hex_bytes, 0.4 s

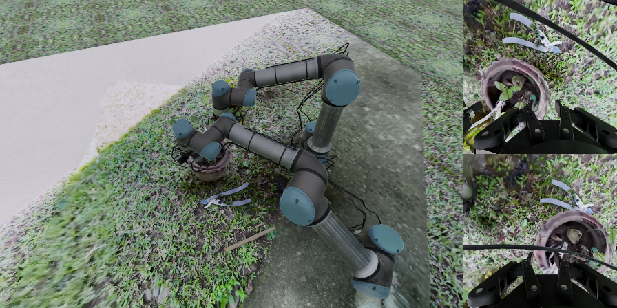R -44 911 856, 1 100 -1, -78 0 -63, 53. L -194 916 716, -5 96 28, -79 14 -60, 54. Camera 1130, 0 78 63, 100 0 0

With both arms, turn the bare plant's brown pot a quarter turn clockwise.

7FF8018088008008006378027F5806800800800639
